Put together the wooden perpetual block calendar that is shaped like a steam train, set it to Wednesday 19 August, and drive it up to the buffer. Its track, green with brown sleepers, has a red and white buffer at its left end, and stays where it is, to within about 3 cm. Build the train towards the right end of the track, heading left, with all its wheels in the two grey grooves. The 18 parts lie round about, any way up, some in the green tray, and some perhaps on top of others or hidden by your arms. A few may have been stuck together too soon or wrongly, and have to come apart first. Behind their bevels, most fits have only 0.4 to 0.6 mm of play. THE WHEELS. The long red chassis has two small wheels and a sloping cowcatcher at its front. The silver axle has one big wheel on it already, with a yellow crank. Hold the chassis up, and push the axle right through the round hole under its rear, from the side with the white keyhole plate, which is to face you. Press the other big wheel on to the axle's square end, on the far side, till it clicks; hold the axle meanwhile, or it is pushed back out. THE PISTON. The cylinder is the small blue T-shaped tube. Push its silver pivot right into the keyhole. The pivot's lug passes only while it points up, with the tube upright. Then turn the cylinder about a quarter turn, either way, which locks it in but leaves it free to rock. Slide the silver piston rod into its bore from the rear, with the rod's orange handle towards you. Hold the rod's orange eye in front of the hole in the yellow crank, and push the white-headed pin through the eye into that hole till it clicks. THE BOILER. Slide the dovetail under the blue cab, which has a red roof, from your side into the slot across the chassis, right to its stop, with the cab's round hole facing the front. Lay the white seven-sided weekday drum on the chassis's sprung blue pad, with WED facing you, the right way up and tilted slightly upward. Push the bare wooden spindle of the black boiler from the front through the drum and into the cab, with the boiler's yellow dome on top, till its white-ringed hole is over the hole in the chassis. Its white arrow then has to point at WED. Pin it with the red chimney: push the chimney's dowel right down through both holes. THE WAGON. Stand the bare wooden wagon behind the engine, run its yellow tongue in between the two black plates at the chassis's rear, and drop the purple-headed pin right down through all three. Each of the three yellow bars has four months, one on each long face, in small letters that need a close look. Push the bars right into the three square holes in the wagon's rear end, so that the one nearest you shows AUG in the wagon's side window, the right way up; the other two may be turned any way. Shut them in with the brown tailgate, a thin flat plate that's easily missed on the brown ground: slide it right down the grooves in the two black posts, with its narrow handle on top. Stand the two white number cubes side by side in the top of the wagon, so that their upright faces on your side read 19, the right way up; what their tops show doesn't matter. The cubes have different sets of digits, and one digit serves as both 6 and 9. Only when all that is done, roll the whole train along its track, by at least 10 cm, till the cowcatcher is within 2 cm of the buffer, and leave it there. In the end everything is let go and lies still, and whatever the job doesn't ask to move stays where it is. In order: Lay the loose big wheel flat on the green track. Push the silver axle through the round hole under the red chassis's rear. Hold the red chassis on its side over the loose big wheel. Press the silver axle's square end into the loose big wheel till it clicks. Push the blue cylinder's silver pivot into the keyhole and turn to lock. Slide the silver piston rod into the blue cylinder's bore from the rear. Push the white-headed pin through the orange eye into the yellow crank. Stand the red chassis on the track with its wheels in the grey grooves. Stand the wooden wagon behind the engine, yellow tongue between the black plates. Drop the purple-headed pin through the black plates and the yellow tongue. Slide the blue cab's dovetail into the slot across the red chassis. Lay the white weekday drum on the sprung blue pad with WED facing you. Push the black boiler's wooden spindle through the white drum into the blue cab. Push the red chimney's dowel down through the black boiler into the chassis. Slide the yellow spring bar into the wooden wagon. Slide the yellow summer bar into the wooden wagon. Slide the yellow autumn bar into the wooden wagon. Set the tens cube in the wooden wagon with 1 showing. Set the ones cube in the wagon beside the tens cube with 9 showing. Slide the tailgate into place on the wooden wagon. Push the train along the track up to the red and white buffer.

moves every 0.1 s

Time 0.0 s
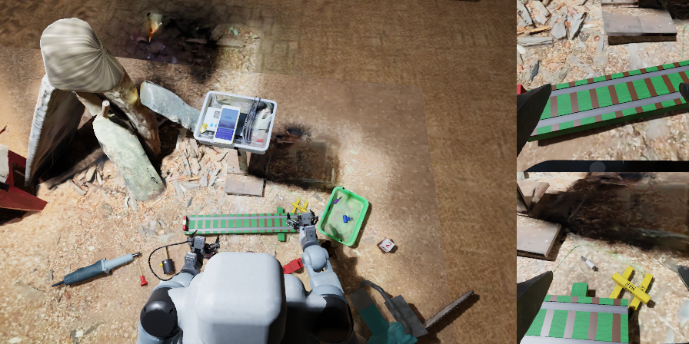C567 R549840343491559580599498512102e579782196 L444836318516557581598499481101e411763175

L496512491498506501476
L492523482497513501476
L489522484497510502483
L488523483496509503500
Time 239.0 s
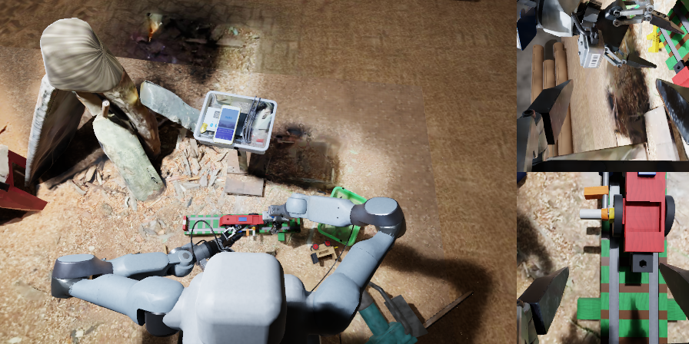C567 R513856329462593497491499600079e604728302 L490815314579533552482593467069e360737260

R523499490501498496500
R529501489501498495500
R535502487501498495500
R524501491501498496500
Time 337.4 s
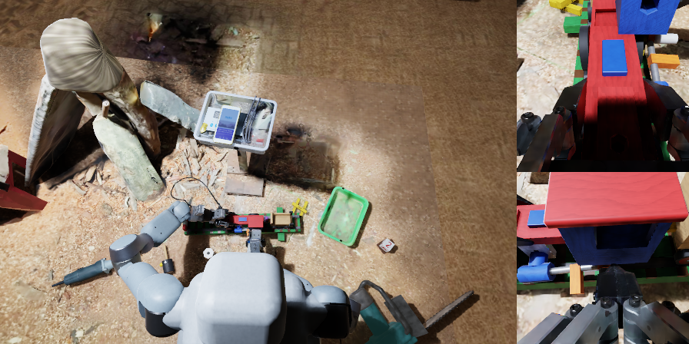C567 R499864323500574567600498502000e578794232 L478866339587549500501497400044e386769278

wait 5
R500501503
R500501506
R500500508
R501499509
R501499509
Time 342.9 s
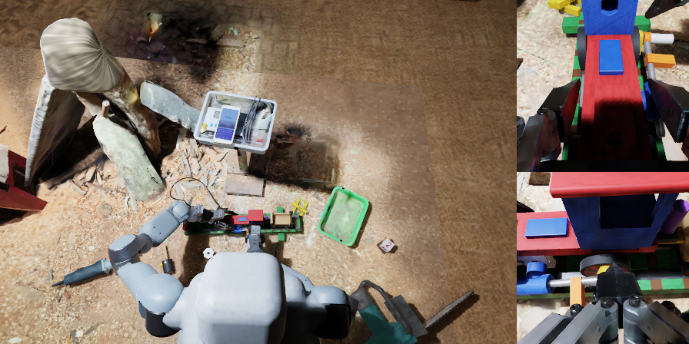C567 R498865327500575566600497503000e577795235 L475864338587549499501497400063e384767278

L473478498502502503514
L479476495504505505500
L489480489507510507500
L492488485509513510500
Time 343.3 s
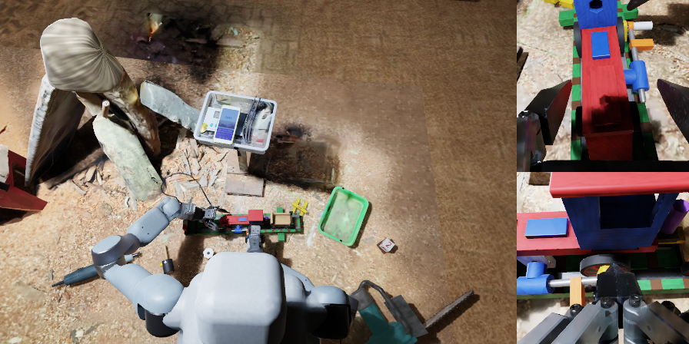C567 R498865327500575566600497503000e577795235 L466858335582558496492504400072e376759275

L494492482509514511500
L493492483510513510500
L493495483510513510500
L493498482509514511500
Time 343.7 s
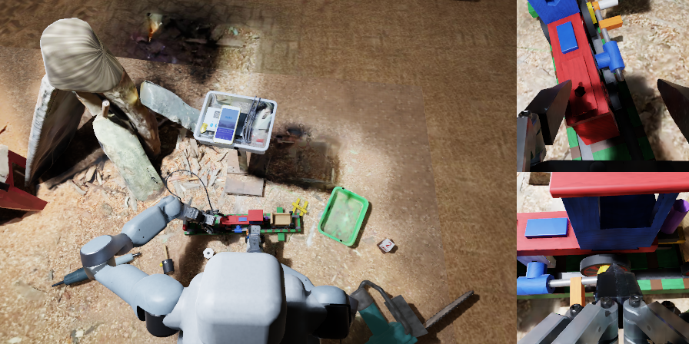C567 R498865327500575566600497503000e577795235 L463857328569571490472515405072e371752274

L494498482509514511500
L493499483509513511500e493492493
L493501482509513511500e494494492
L494501482509513510500
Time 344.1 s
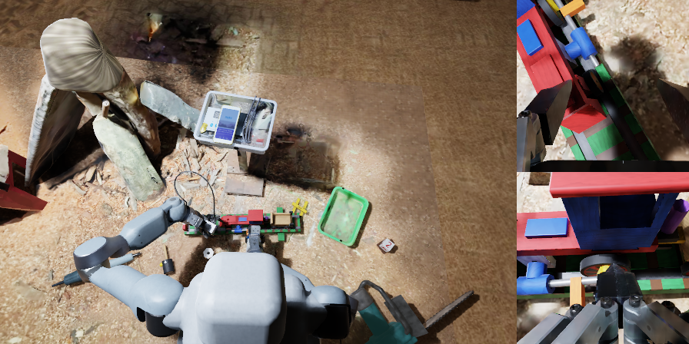C567 R498865327500575566600497503000e577795235 L459858322554583489452521415072e368749272

L493502481509514510500
L493504481509514511500
L493504482509513511500
L493503481508513511500
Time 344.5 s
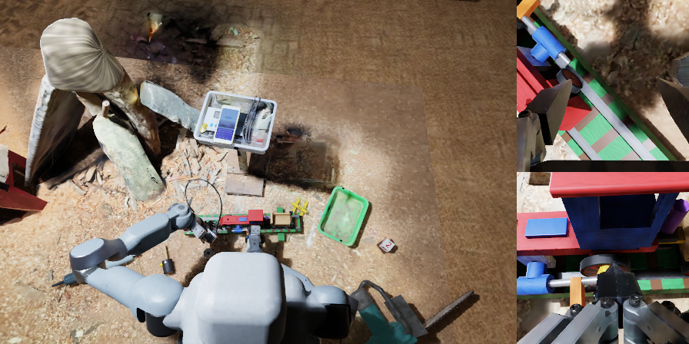C567 R498865327500575566600497503000e577795235 L455861316540591493435522427072e367746271

L492504480508513511500
L493505481509514511500
L492507479508514511500
L493508478508513511500
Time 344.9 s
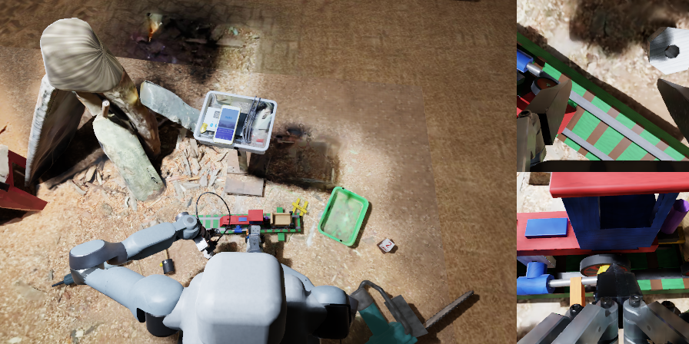C567 R498865327500575566600497503000e577795235 L450865309521598501418518446072e366746270

L492510478508513511500
L494511476507513511500
Re502499505 L494512478507512510500
Re502499505 L496512480506511508500
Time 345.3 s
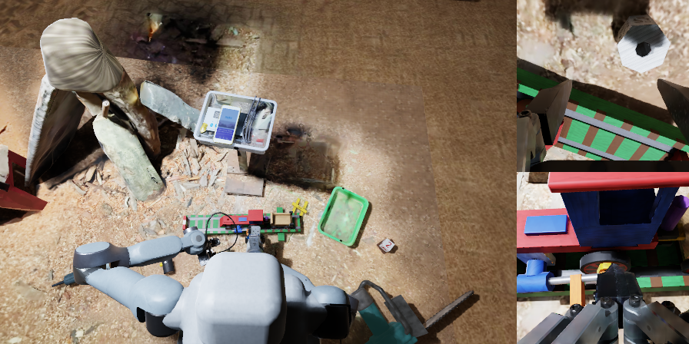C567 R498866326500575566600498503000e577795235 L446870302506599512407510464072e367748270

R499499502 L495511483504509507500
R499499502 L498506489501504503500
L499505492501503503500
L498505494503504503500
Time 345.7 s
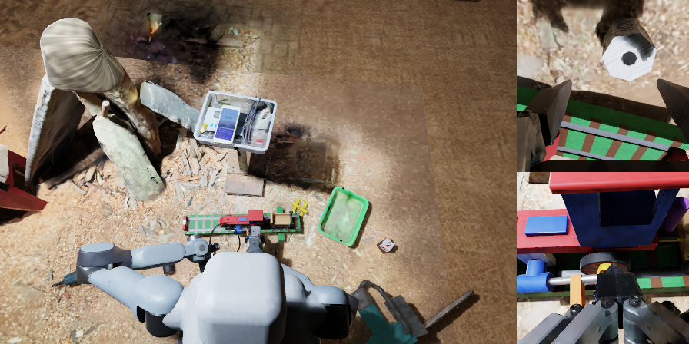C567 R498866327500575566600497503000e577794236 L444873299501599516404506471072e368750270

L498507491502504503500e502507495
L497506491501503503500
L498506493502503503500
L497506495503503503500
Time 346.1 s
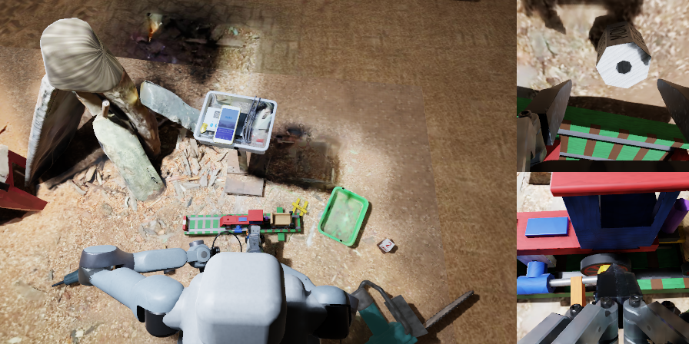C567 R498866327500575566600497503000e577794236 L444875297498598520403503476072e369753269

L497506493501503503500
L498503495
L499501498
L499500498
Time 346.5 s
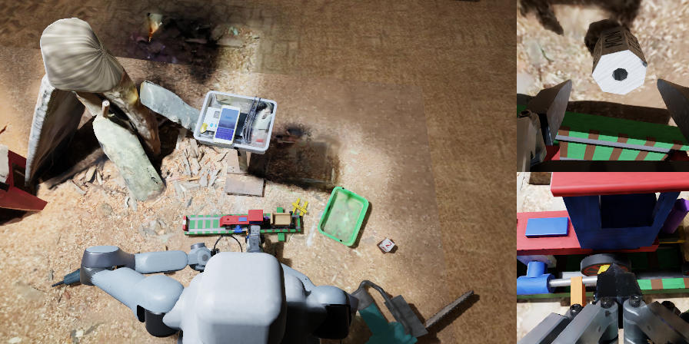C567 R498866327500575566600497503000e577794236 L443876296497598520402501478072e370754269

hold
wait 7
L499510499
L498518499500500499500
L497521498
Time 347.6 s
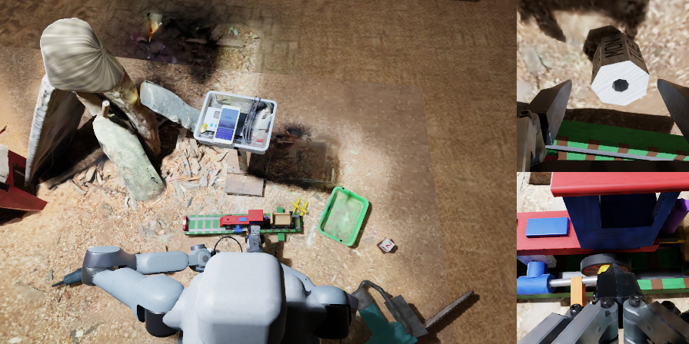C567 R498866327500575566600497503000e577794236 L443880295498598520402502478072e371755269

L496517501
L498513502
L499510503
L499509502
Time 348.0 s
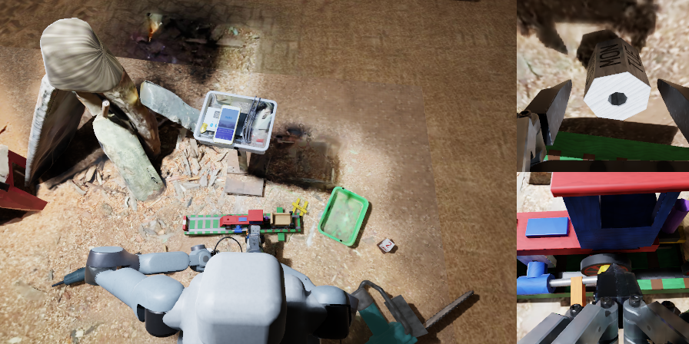C567 R498866327500575566600497503000e577794236 L442885295497598520402502478072e372757269

L500508502
L499508502
L499508502
L499507501
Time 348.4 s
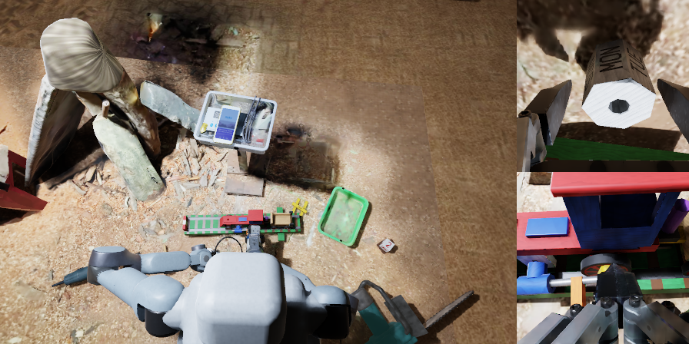C567 R498866327500575566600497503000e577794236 L442888296497598520402502478072e373758270

L500505500
L500502500
L500501501500499499460
L500501501500499499460
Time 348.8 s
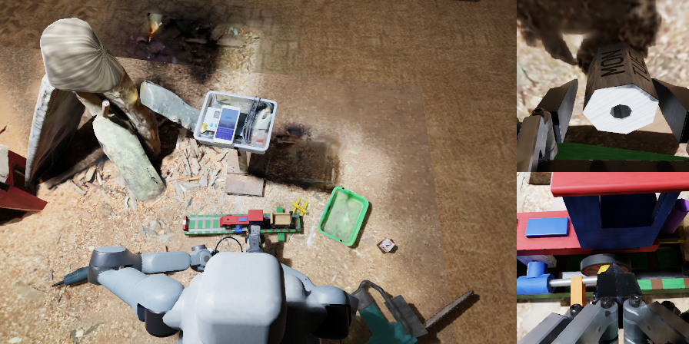C567 R498866327500575566600497503000e577794236 L442888296498598520402502478056e373759270

L499500501500500500460
L499500502500500500460
L499500501500500500460
L499500501500500500460
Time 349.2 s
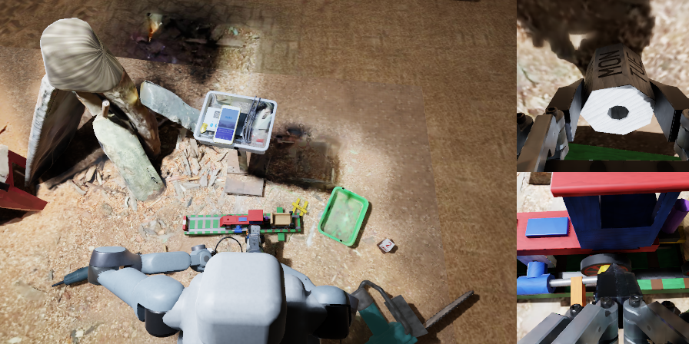C567 R498866327500575566600497503000e577794236 L442888296498598520402502478051e373758270

L499500502
L499500502
L499500502
L499500502
L499500502
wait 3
L500487502500499500490
L501473502499498499490
L508470507496495495490
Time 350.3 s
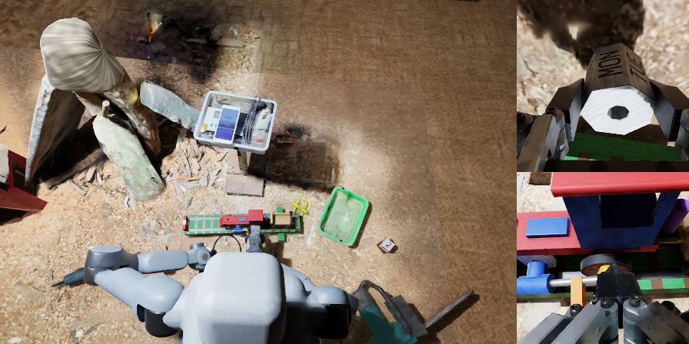C567 R498866327500575566600497503000e577794236 L442883296498599517403503475051e371755269

L514475511493492491490
L515478518492490490490
L514478519491489490490
L514479520491489489490
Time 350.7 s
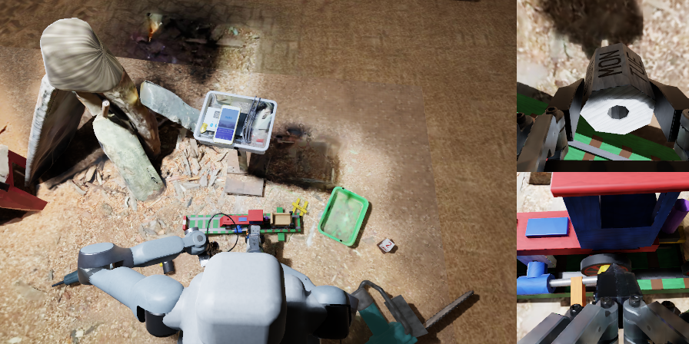C567 R498866327500575566600497503000e577794236 L448874300511599503409511460051e369751270

L511481520491489489490
L511484520491488490490
L511485520491488490490
L512486519490488489490
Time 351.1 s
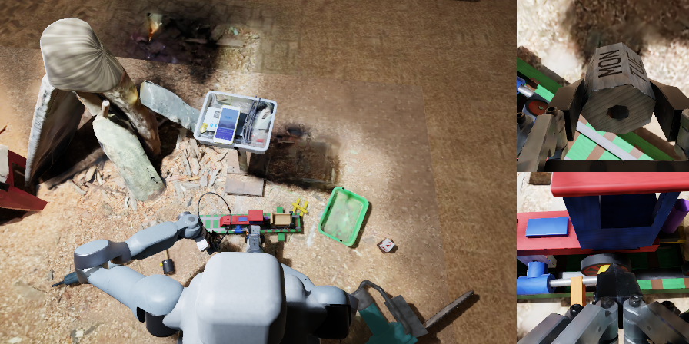C567 R498866327500575566600497503000e577794236 L453866306527596490420517443051e368749271

L511487519490488489490
L511488520491489490490
L511489518490489490490
L512490517490488490490
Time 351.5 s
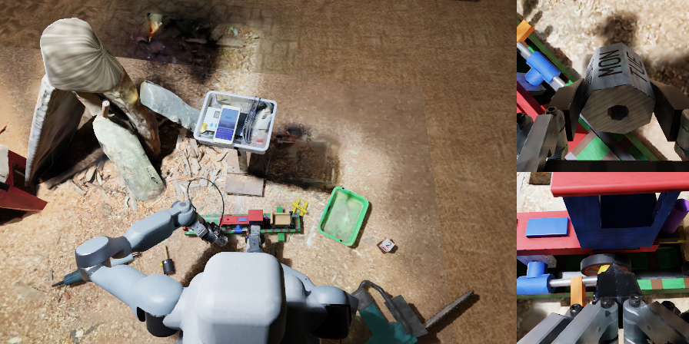C567 R498866327500575566600497503000e577794236 L459861313544588482434519428051e369750273

L510491518490488490490e506511502
L511491516490489490490e507512502
L511492515489488490490
L510493513489489490490
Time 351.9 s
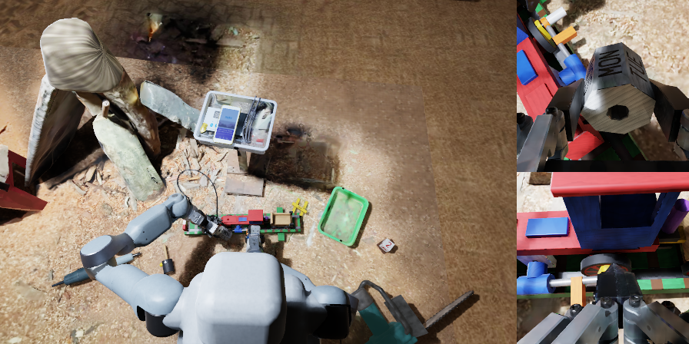C567 R498866327500575566600497503000e577794236 L464856320560576478449515415051e372753274

L509494513490490491490
L509495512491490492490
L510495512491490491490
L510495510490490491490
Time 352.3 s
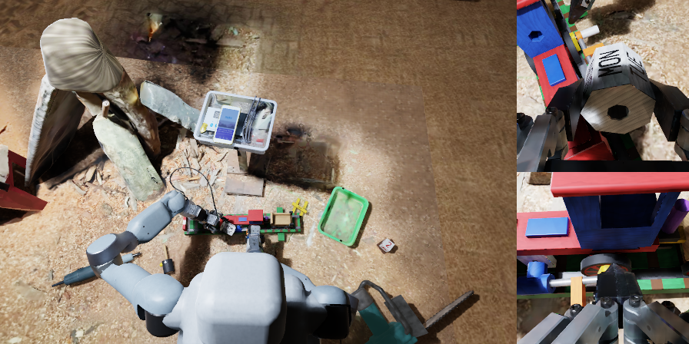C567 R498866327500575566600497503000e577794236 L468852325573564478464508407051e375757276

L509496510490491492490
L509496510491491492490
L510497511491491492490
L510498510491491491490
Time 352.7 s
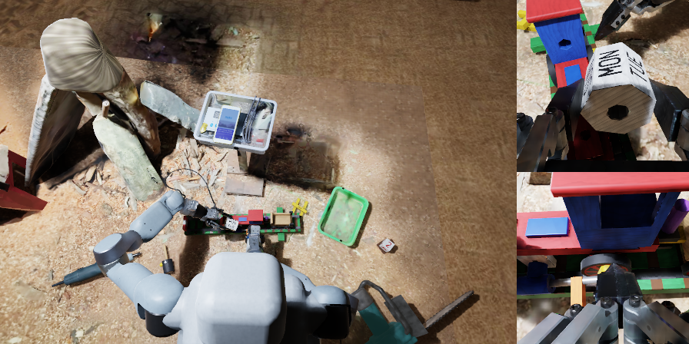C567 R498866327500575566600497503000e577794236 L472850331583552481478499402051e379761277

L511498510491490491490
L509500510490490491490
L510500509490491491490
L506502506495495495490
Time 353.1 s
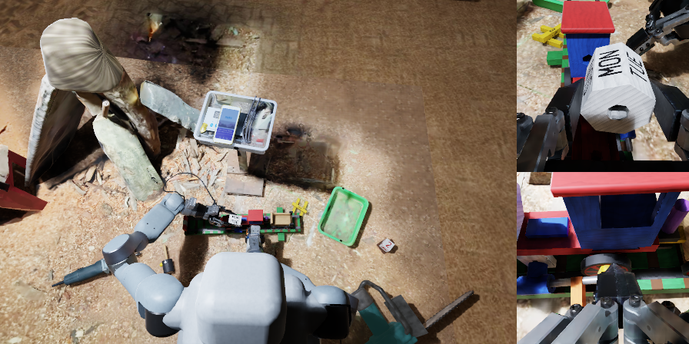C567 R498866327500575566600497503000e577794236 L475849335591539486490489401051e383767277

L505502504495495496490
L507500506494494495490
L508502504494495495490
L505502502496497496490
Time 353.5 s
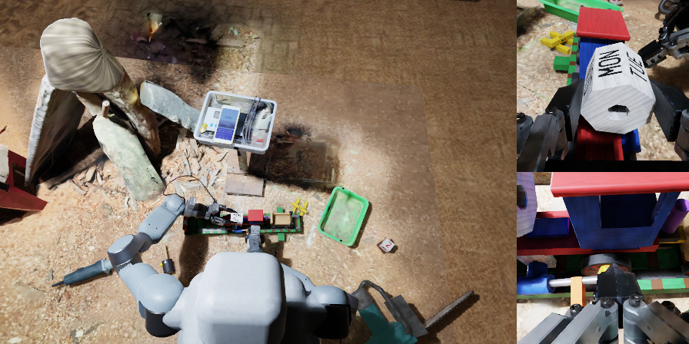C567 R498866327500575566600497503000e577794236 L477849338594532491496482402051e386770277

L504501502496497497490
L505501503496496496490
L507501503496496495490
L507503503495496495490
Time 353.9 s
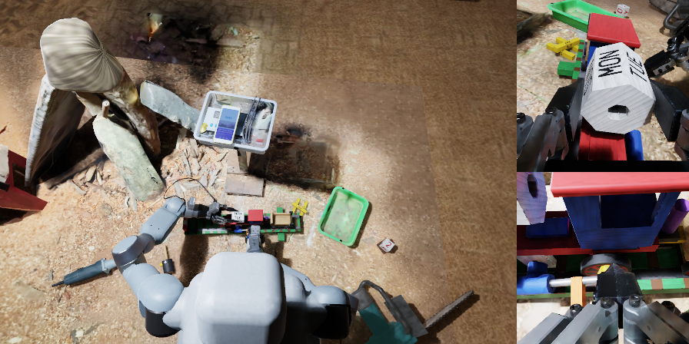C567 R498866327500575566600497503000e577794236 L478850340596526495501477403051e389772277

L504502502497498498490
L501501499
L501500499
L502499499
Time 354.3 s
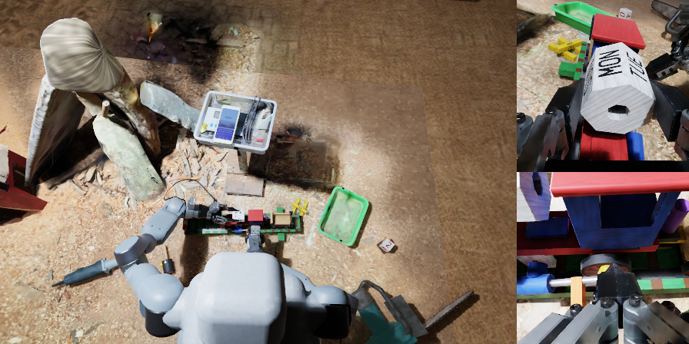C567 R498866327500575566600497503000e577794236 L479850341597526496502475403051e390773277

L502500498
L502500498
L502500498
L502499499
L502499499
L502499499
L502500499
L502499499
L502499499
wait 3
L503504499
L506507500
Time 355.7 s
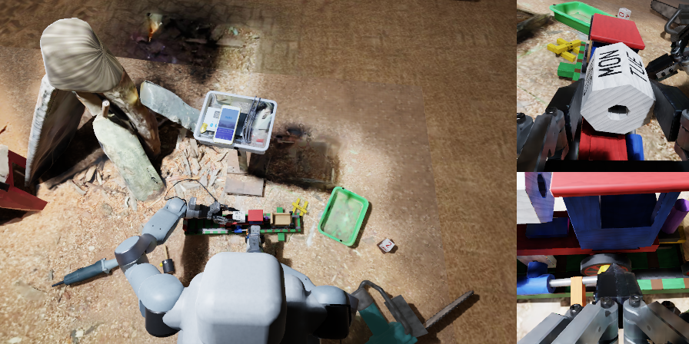C567 R498866327500575566600497503000e577794236 L480851340597525495502475403051e391773277

L507509500
L505508500
L504507499
L504507499
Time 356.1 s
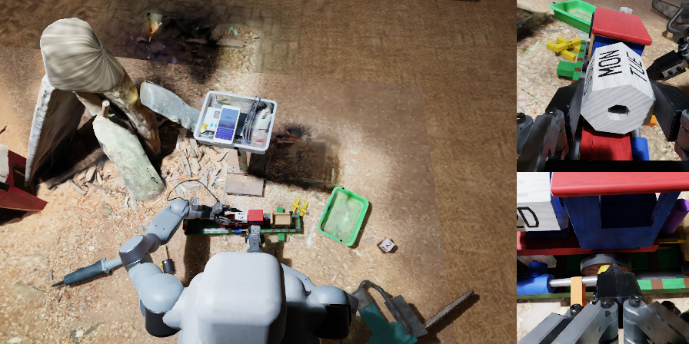C567 R498866327500575566600497503000e577794236 L482853341597525495502475403051e393775278

L505507499
L504508499500500501490
L502505499
L501502499
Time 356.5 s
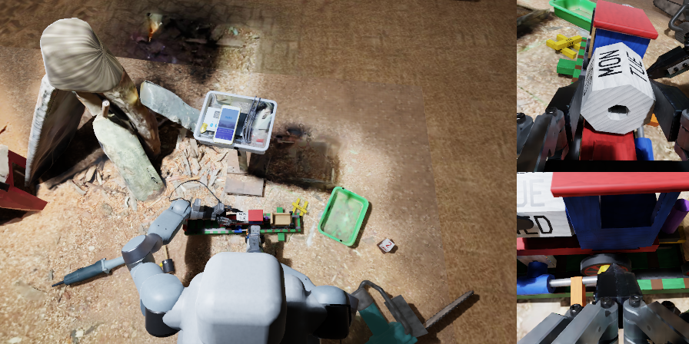C567 R498866327500575566600497503000e577794236 L483855341596526496502476403051e395776279

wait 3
L500502499
L500502499
L500502499
L500502499
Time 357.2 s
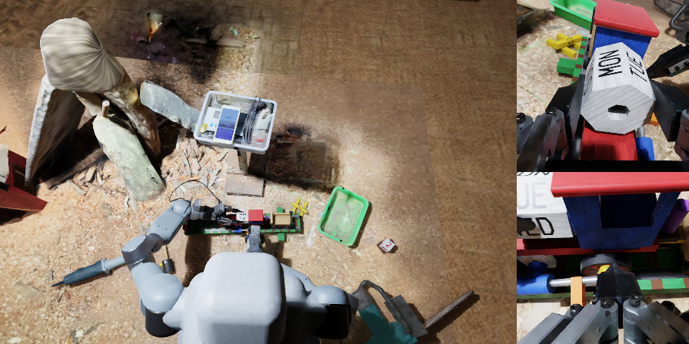C567 R498866327500575566600497503000e577794236 L483856340596526496502476403051e395776279

L500503499
L500503499
L499502499
hold
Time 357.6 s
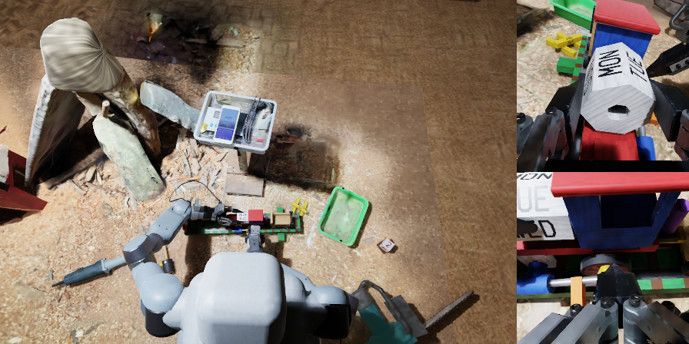C567 R498866327500575566600497503000e577794236 L484856340596526496502476403051e396776279

hold
hold
L499501499500501501514
L500501499500501501514
L500500499500500501512
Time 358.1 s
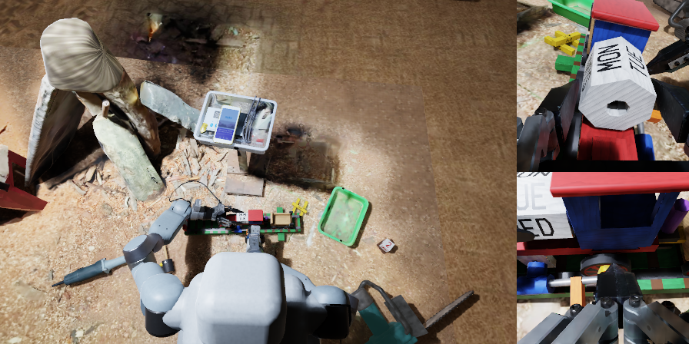C567 R498866327500575566600497503000e577794236 L484857340596527495502476403061e396776279

hold
hold
hold
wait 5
L487496501500500500509
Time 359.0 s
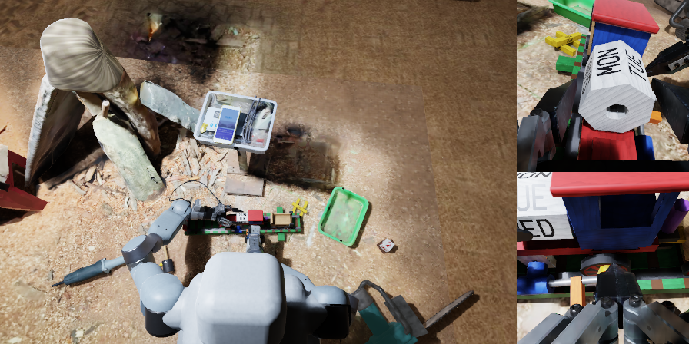C567 R498866327500575566600497503000e577794236 L483856340596527495502476403064e394776279

L474491501500500500509
L467487501501501501507
L470485499503503502500
L473492492507507505500
